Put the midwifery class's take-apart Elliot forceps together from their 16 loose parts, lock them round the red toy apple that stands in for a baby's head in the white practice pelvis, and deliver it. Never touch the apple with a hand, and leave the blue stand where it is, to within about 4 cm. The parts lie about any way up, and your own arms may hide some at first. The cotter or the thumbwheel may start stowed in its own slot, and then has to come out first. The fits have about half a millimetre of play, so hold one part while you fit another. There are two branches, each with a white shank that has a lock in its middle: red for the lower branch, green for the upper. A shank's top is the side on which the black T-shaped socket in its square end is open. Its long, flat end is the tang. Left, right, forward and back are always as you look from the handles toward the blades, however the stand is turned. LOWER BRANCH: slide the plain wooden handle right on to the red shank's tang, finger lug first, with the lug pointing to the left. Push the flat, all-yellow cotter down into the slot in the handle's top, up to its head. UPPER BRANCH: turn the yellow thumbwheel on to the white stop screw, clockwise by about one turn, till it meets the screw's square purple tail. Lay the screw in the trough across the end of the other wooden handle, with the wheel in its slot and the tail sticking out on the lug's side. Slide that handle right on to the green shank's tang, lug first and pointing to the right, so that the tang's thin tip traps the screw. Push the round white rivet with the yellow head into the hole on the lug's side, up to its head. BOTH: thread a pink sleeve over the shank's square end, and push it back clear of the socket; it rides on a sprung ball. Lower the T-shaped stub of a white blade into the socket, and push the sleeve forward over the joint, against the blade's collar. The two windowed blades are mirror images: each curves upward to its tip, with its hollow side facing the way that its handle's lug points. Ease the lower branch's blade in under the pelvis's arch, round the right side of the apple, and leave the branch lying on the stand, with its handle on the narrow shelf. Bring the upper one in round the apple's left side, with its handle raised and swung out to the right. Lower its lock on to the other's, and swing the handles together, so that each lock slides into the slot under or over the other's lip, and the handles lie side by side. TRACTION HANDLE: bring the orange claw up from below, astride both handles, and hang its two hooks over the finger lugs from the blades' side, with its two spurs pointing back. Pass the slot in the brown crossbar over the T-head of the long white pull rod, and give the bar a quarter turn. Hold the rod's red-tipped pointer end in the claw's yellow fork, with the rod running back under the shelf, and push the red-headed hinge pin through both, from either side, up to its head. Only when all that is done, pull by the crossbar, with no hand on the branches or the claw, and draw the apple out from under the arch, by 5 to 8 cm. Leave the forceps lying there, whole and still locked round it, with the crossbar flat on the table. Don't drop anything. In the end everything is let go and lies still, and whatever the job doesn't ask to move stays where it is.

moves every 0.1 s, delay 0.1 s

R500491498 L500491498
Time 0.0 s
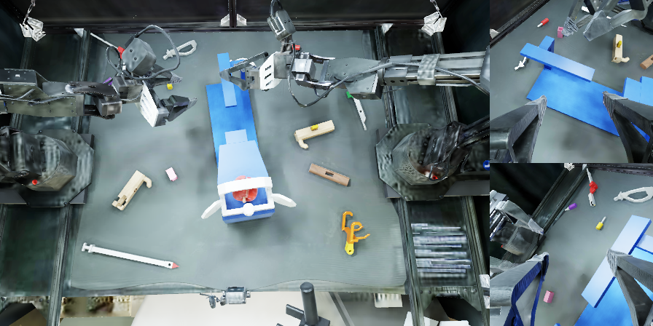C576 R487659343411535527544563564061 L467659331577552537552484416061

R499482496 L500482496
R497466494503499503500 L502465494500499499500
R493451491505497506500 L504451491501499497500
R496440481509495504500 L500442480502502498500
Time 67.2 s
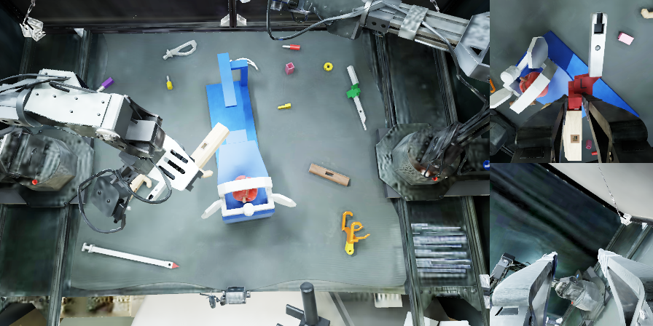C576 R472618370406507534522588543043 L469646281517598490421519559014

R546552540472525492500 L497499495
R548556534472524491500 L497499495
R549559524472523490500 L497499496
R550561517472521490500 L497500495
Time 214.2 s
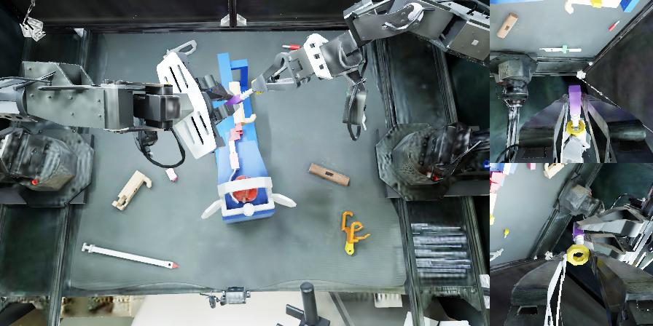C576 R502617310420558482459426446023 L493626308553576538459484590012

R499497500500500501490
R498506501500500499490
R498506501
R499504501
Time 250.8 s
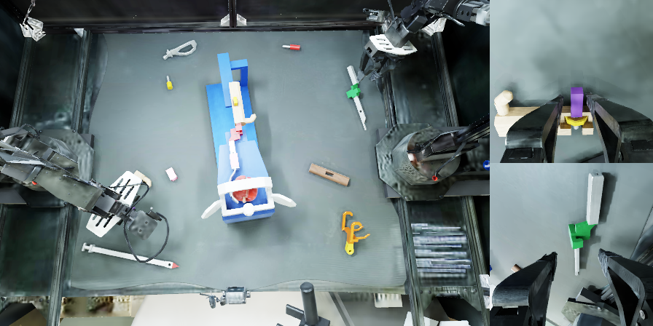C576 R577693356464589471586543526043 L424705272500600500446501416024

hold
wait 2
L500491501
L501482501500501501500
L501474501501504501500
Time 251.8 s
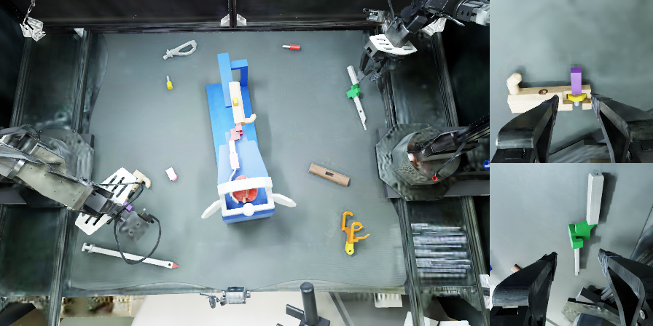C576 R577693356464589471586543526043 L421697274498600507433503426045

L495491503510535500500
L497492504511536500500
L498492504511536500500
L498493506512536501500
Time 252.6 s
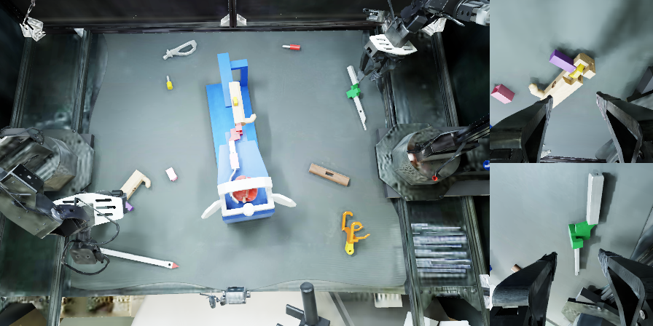C576 R577693356464589471586543526043 L419693278511594533401509508047

L503492504515535501500
L505493503514531501500
L505495502514529501500
L506504504509519501500
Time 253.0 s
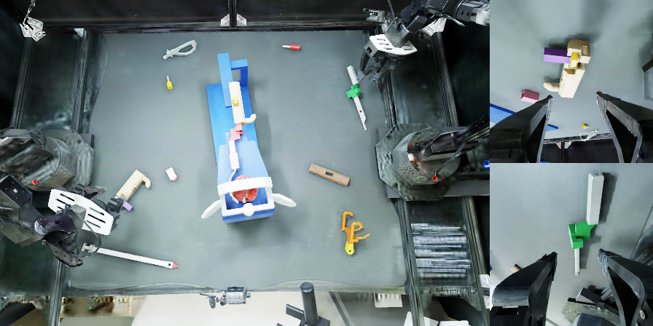C576 R577693356464589471586543526043 L420690279524588541412502547047

L506513507505510501500
L504512506503504501500
L502506505
L501503504
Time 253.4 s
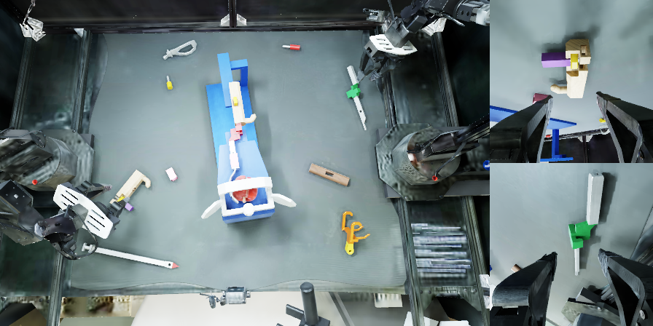C576 R577693356464589471586543526043 L421693279528587541417500556047

L500502504
L500501503
L500501503
L501501503
L500501503
L500501503
L500501503
L500501503
L500501504
L501500503
L501500503
L500501503
L500501503
L501500503
L500500503
R500503498496497499491 L502508506501500499500
R499506495491494498491 L504516509500501498500
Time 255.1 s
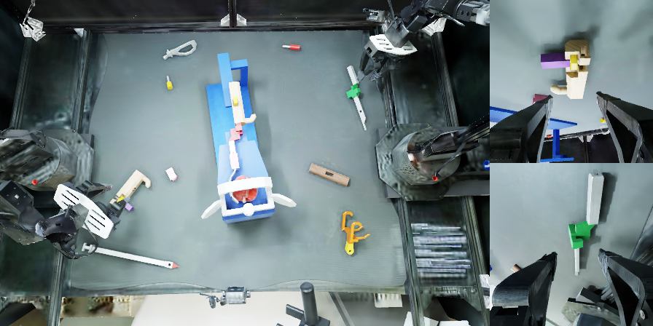C576 R577693356465588469586543526040 L422694280528586542417500556047

R497507495489492497495 L504519510500502498500
R496508494487491496500 L504520511
R496507495488491497500 L504517509
R496507495489491497500 L504515509
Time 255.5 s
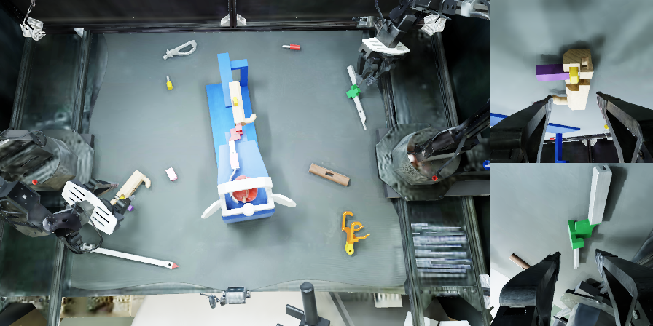C576 R576696353472584453585544528036 L423701282531586540419502558047

R497509496493495498500 L503513508
R497510495497497499500 L503512508
R498511496 L502508506
R497512495 L501504505
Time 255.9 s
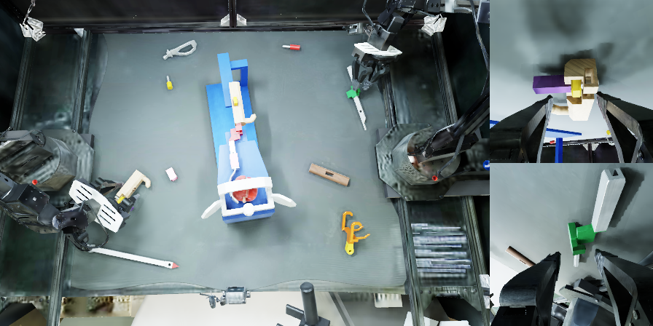C576 R575700352476581447585544529036 L424704283532586540419503559047

R498508495 L500502505
R499503495 L500501504
R499501495 L499502505
R500500496 L499502505
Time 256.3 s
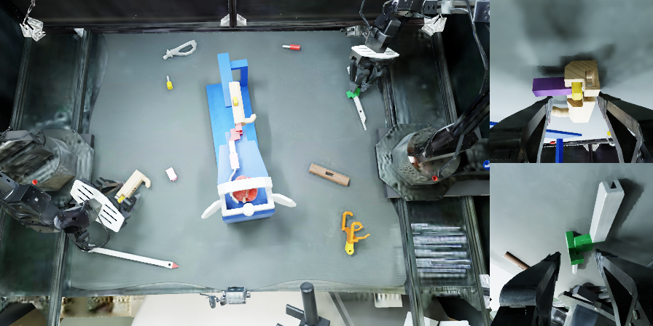C576 R575702352476582447585544529036 L424705283532586540419503559047

R500500496 L499501504
R500500496 L499501505
R500500496 L499501505
R500500496 L499501504
R500500496 L500501504
R500500496 L499501505
R499500496 L499501504
R500500496 L499501504
R500500496 L499501505
R500500495 L499501506
R500500494 L499501508
R500500494 L499501507
R500500495 L499500505
R499499498 L500500502
R499499499 L500500500
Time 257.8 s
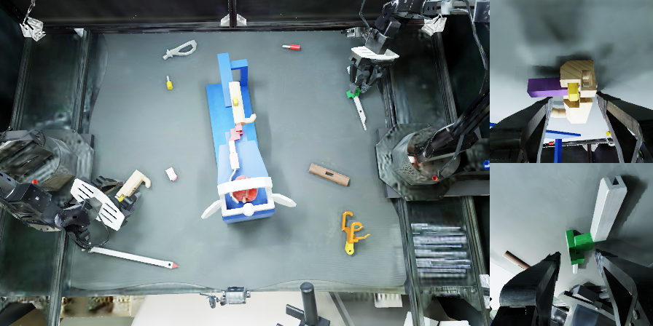C576 R575702351476581447585544529036 L424705284531586540419502558047

R500500497
hold
R500500498
R500500498
hold
R500500498
R499500497
R500499498
hold
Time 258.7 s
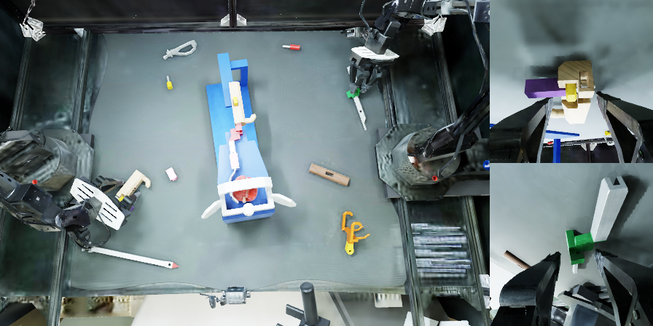C576 R575702351476581447585544529036 L424705284531586541418501558047

hold
R500500498
R500500499500500500464 L501500500499501499460
R500500499500500500464 L501500500499500499460
R500500498500500500479 L501499500499500500468
R500500499500500500485 L500499500500500500476
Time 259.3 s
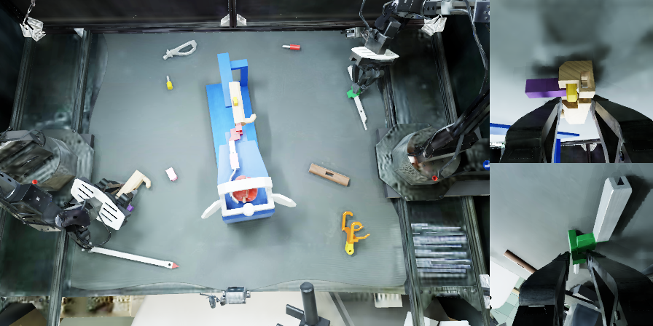C576 R575702351476581447585544529015 L424705284531586541418502558025

R500500499500500500485 L500499501500500500476
R500500499500500500485 L500499500500500500476
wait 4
R500490500 L501490500
R500480500 L501480500
R494470501502499503490 L504470499499500498490
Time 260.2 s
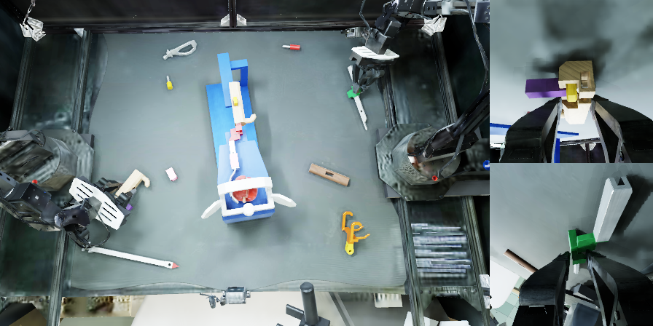C576 R575700351476581447585545529015 L424703285530586541418501558025

R488465504504499506490 L507464499499500497490
R474458510507498512490 L519458504501501493490
R463453514509496517490 L530455508503502490490
R455448515511494522490 L540453515505502486490
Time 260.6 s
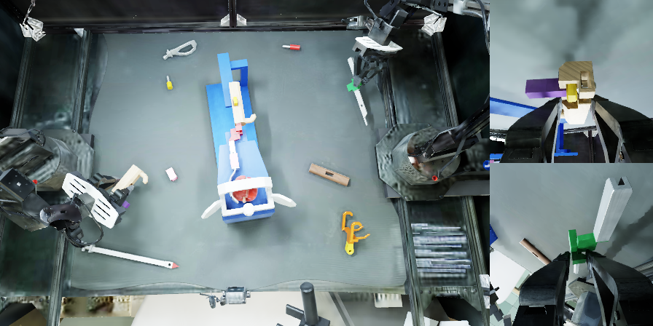C576 R568687351468580450578553533015 L428689286536583542420504560025

R451446514512493524490 L546451520507502483490
R449444512513492525490 L548450524509502482490
R448444510514491526490 L548450526511502482490
R448442508514491527490 L547449527512501482490
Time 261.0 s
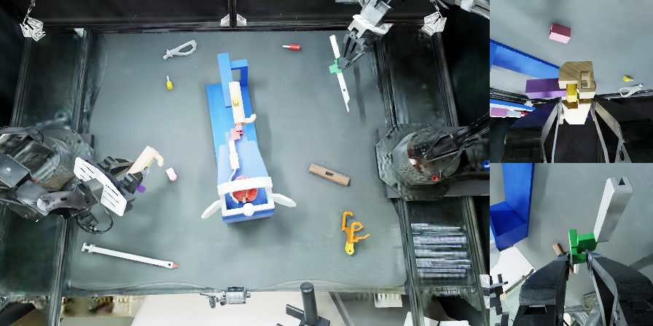C576 R551669354450574455556567548015 L444674295552570549423512563025

R449441506513491527490 L545448529513501482490
R450440504513490528490 L544446530515502482490
R451439502514489528490 L542445530516501482490
R452437499514490529490 L541444530517501483490
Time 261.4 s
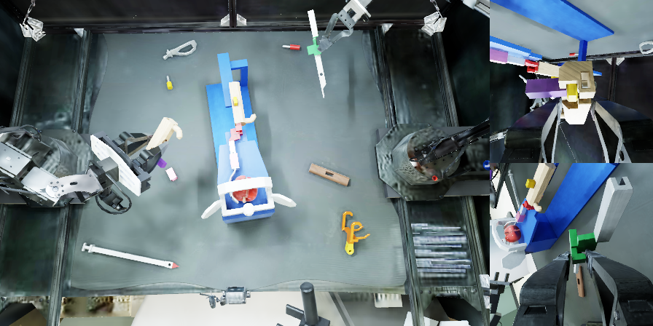C576 R534651354433561457526573563015 L458657306564549560426516566025

R452435497514490529490 L540444530518501484490
R453434495513490530490 L536447527518501486490
R454433493513489531490 L533450524517500487490
R456433492513490532490 L528457518514500489490
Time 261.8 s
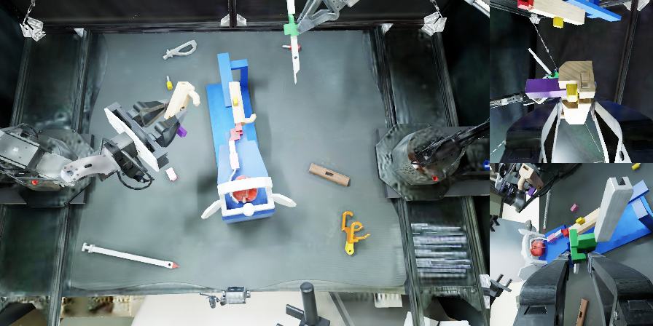C576 R518631351421542455493566575015 L469640317569525567429512569025

R457435491512490532490 L524464515512500491490
R458435489512491533490 L515477509507500494490
R458434489511491534490 L508486503504500496490
R460438489510492533490 L504492499502501497490
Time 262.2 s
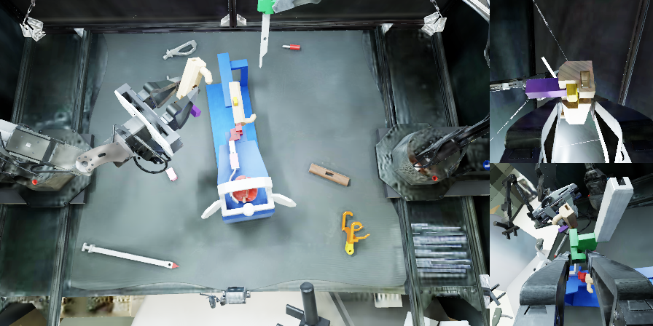C576 R504611346416517449461546580015 L474632321570514570429510570025

R461441490509493533490 L503493499
R467453491507495529490 L502496500500500499490
R472463494506497524490 L502500500
R480482493503498515490 L501500500
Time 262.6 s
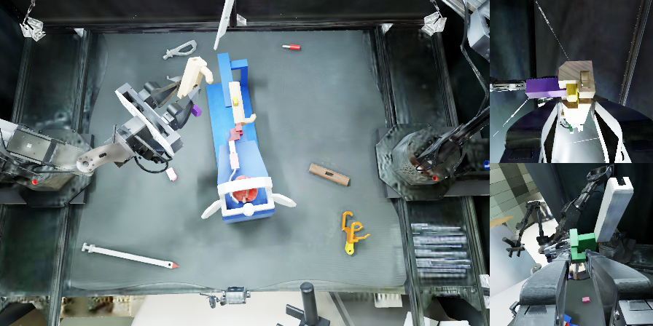C576 R492596342418493443443521580015 L475632321571514570429510570025

R486497492501499507490
R493500494500500503490 L502498499
R497499498 L501498499
R500497501 L501498499
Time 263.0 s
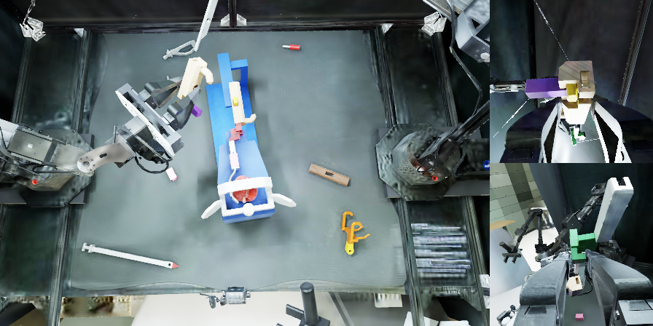C576 R488597340419489443442517579015 L475633321570514570429510570025

R501495501 L501498500
R500498501 L501498500
R500501502498500500490 L501498500
L501497500
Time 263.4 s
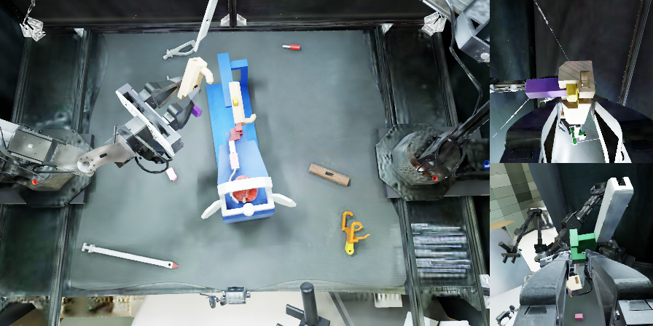C576 R488597340419489443442518579015 L475633321570514570429510570025

R500499502 L501498500
R500497501 L501498499
R500497501 L501498500
R500496501 L501498499
